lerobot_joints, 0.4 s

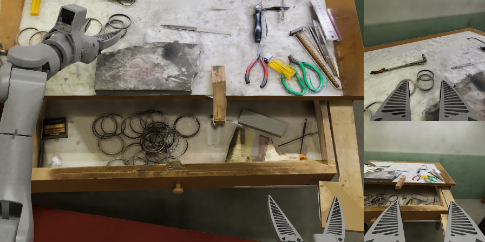R joints -129 4 9 -162 4 -18 6, 324 -279 121, 91 -4 -42, -3 -100 3, 119. L joints 17 10 7 -80 6 55 -30, 791 157 72, 74 -31 -60, -40 -92 -2, 77. Camera 47 -35 1060, 44 0 -90, -1 -100 0
{"right_j1.pos": -128.7, "right_j2.pos": 4.1, "right_j3.pos": 9.4, "right_j4.pos": -162.3, "right_j5.pos": 4.3, "right_j6.pos": -17.9, "right_j7.pos": 5.7, "right_grip.pos": 99, "left_j1.pos": 17.1, "left_j2.pos": 10.2, "left_j3.pos": 7.3, "left_j4.pos": -79.6, "left_j5.pos": 6.3, "left_j6.pos": 55.0, "left_j7.pos": -29.8, "left_grip.pos": 64}

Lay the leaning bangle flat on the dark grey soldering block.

{"right_j1.pos": -128.7, "right_j2.pos": 4.1, "right_j3.pos": 9.4, "right_j4.pos": -162.3, "right_j5.pos": 4.3, "right_j6.pos": -17.9, "right_j7.pos": 5.7, "right_grip.pos": 99, "left_j1.pos": 14.6, "left_j2.pos": 9.9, "left_j3.pos": 8.0, "left_j4.pos": -75.0, "left_j5.pos": 6.2, "left_j6.pos": 53.3, "left_j7.pos": -30.1, "left_grip.pos": 66}
